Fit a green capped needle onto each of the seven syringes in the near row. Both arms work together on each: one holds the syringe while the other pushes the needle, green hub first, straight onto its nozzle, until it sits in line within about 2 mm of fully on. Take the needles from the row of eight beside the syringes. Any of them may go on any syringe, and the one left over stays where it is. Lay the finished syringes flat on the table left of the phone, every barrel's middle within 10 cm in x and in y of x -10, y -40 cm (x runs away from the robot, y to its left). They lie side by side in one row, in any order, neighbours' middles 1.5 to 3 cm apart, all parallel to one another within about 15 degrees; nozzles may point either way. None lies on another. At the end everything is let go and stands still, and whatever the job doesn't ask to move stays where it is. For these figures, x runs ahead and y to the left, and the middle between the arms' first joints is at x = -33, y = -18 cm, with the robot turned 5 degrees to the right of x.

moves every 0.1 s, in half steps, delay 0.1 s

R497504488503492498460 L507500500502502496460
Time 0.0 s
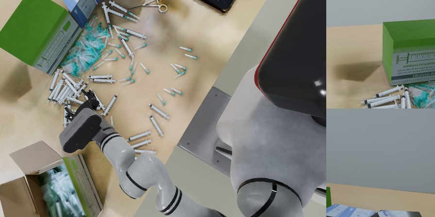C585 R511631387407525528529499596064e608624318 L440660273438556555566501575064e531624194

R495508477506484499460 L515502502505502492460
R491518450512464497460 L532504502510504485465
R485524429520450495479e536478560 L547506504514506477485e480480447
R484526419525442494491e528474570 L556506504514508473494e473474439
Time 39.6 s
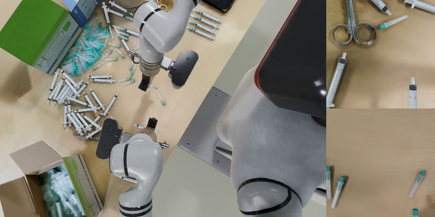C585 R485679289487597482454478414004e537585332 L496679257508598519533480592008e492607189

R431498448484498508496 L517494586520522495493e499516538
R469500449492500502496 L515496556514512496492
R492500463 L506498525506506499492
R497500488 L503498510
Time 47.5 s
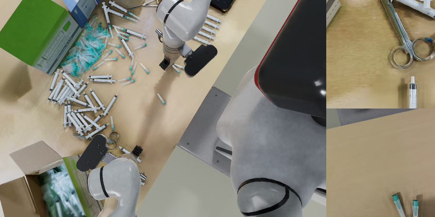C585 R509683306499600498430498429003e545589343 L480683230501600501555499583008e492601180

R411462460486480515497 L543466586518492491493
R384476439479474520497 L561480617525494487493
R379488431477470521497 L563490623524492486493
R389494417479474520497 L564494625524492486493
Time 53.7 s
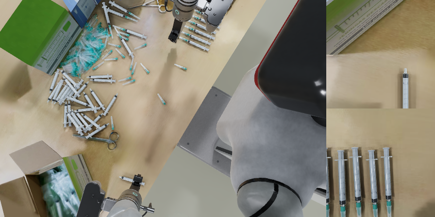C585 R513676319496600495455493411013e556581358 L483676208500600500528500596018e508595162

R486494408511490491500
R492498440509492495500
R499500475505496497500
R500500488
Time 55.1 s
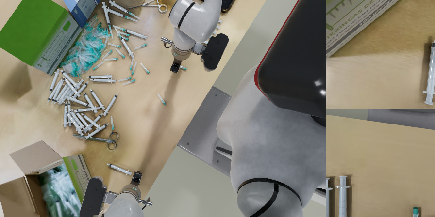C585 R517688306500600500458500409011e547588346 L481687208500600499528501596016e510599165

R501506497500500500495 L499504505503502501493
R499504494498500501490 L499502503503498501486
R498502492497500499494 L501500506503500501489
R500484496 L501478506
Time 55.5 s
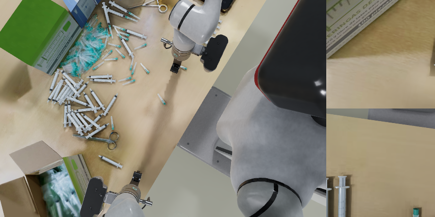C585 R517688306500600500458500409004e546588346 L482687208500600500528500596000e509599165

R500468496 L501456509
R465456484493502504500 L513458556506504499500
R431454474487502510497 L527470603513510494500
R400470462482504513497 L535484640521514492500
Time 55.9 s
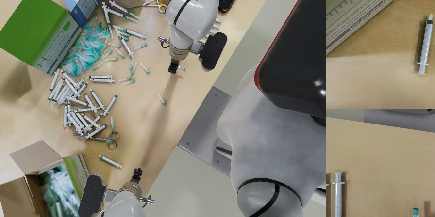C585 R510681303497600496458495409004e545586345 L484680218502600504531495595000e506600168

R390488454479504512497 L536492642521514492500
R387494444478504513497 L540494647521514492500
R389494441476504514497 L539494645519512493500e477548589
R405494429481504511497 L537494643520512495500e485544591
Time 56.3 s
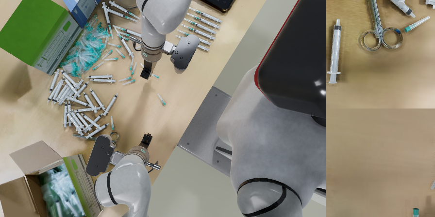C585 R487679294487597481457478412004e540586337 L492679247508598517538481591000e499608182

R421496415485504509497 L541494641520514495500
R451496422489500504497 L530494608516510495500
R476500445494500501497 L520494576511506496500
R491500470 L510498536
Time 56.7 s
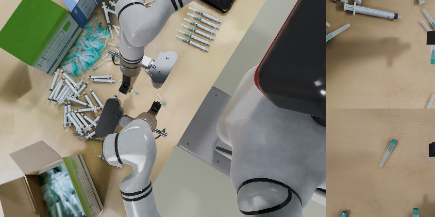C585 R475678282483595475456470415004e536587326 L498678268514595527543470585000e497614195

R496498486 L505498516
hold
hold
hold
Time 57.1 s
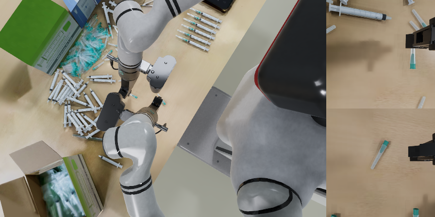C585 R475678280483595474457469415004e535587324 L498678270514595528543469585000e497614198

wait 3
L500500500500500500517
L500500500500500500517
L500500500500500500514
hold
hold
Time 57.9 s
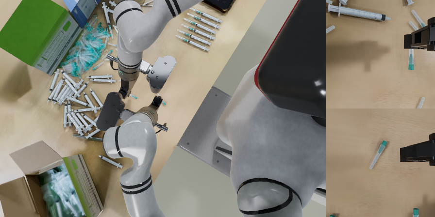C585 R475678280483595474457469415004e535587324 L498678270514595528543469585016e497614197

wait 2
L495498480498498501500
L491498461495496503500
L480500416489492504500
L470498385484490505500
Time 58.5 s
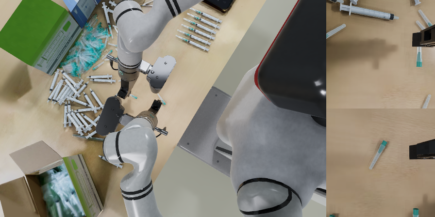C585 R475678280483595474457469415004e535587324 L497677263511596526542472586016e498612192

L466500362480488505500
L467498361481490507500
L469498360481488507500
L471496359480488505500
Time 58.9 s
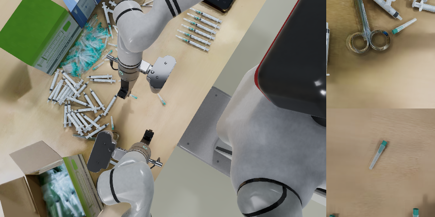C585 R475678280483595474457469415004e535586324 L489677233504599512535487593016e503605175

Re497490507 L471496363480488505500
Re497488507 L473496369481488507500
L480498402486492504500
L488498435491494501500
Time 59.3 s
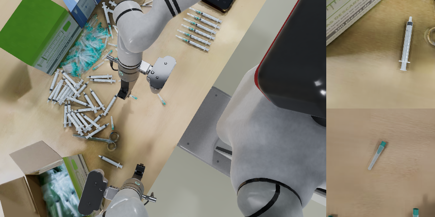C585 R475678280483595474457469415004e535586324 L484676212501600502529498596016e508599165

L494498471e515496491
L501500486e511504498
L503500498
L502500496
